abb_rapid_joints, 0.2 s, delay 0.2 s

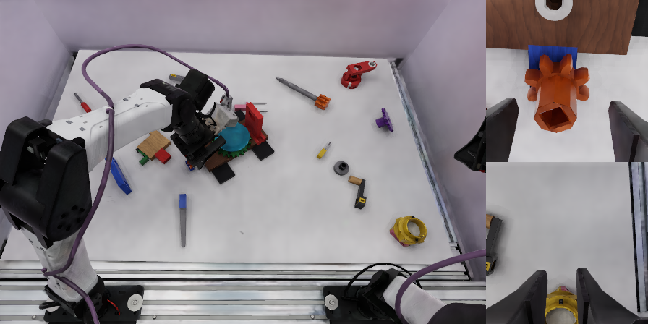R joints -41 69 74 -55 -25 -28, 258 -451 248, 71 -5 -70, -7 -100 1, 18. L joints -29 114 87 -50 7 22, 344 109 57, 13 -21 -97, -79 -62 2, 56. Camera -2 3 704, 46 -3 -89, 0 -100 3
T_ROB_R: MoveAbsJ [-41.0,69.1,73.6,-55.3,-25.4,-27.8], vmax, fine, tool0;
T_ROB_R: g_MoveTo 18.4;
T_ROB_L: MoveAbsJ [-29.2,114.4,86.5,-49.6,6.6,22.4], vmax, fine, tool0;
T_ROB_L: g_MoveTo 56.1;

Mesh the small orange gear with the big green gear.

T_ROB_R: g_MoveTo 19.0;
T_ROB_L: MoveAbsJ [-29.4,115.5,84.4,-45.6,5.2,21.7], vmax, fine, tool0;
T_ROB_L: g_MoveTo 55.8;
